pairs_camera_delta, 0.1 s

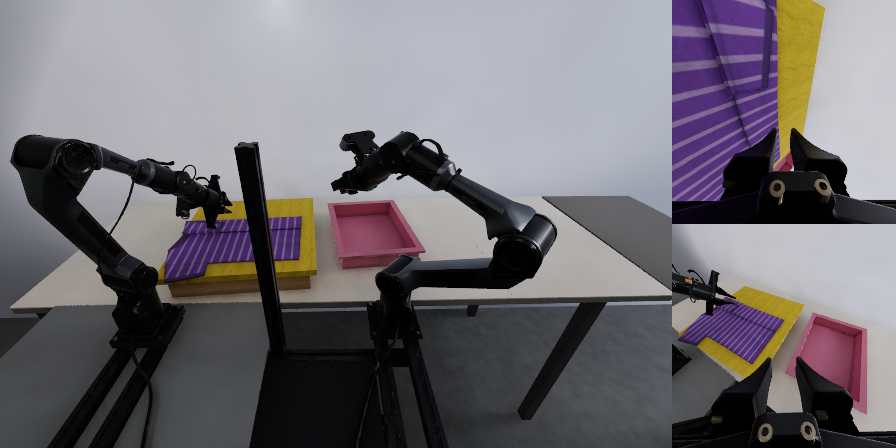R 33 -94 744, -44 18 88, 83 -28 48, 31. L -348 -51 949, 22 21 95, -1 -98 22, 18. Camera 622, 0 -86 -52

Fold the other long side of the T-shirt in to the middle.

R: grip=+1 | L: position x=+0 y=+0 z=+0 grip=+14
